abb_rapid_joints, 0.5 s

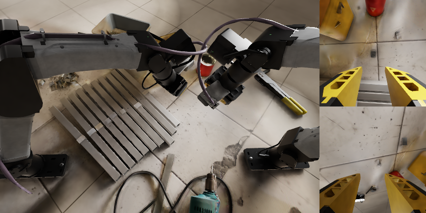R joints 45 83 58 -54 6 -86, 213 -213 99, 21 7 -98, 75 64 20, 50. L joints -63 127 107 -44 -7 -16, 259 -66 89, 30 -33 -89, -72 -70 2, 47. Camera -86 0 547, 49 -2 -87, -3 -100 1
T_ROB_R: MoveAbsJ [44.6,83.1,58.2,-54.0,6.0,-85.7], vmax, fine, tool0;
T_ROB_R: g_MoveTo 49.8;
T_ROB_L: MoveAbsJ [-63.2,126.8,106.9,-44.4,-6.5,-15.9], vmax, fine, tool0;
T_ROB_L: g_MoveTo 47.4;

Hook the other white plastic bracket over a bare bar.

T_ROB_R: MoveAbsJ [52.3,79.2,58.8,-62.9,26.3,-105.7], vmax, fine, tool0;
T_ROB_R: g_MoveTo 50.5;
T_ROB_L: MoveAbsJ [-63.4,133.6,110.5,-42.9,-7.5,-16.4], vmax, fine, tool0;
